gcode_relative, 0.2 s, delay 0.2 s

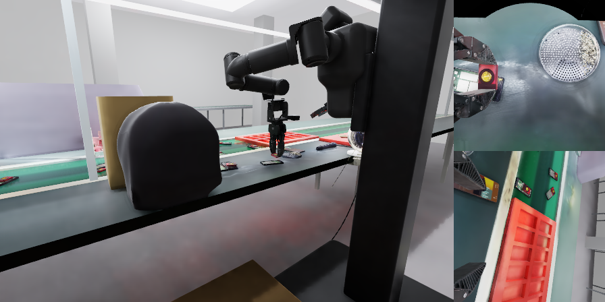R 374 -327 201, 79 21 -57, 26 -96 2, 108. L 274 86 46, 6 -10 -99, -99 13 -7, 44. Camera -543 947 341, 81 -54 -23, -56 -83 -1

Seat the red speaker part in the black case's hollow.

T2 G91 G1 X-2.2 Y0.3 Z-8.1 A0.0 B-0.3 C-0.9 S33.5
